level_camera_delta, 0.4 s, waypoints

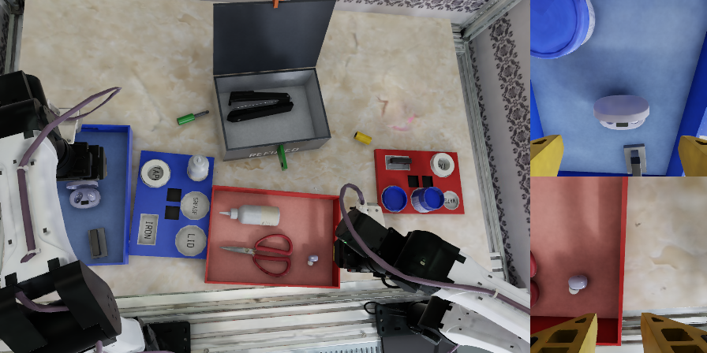R 321 760 18, -2 100 8, 100 2 -2, 27. L -223 749 164, -1 100 0, 100 1 9, 72. Camera 860, 18 96 22, 98 -19 0

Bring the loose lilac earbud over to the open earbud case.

R498515499501503498499 L500500499501500499500
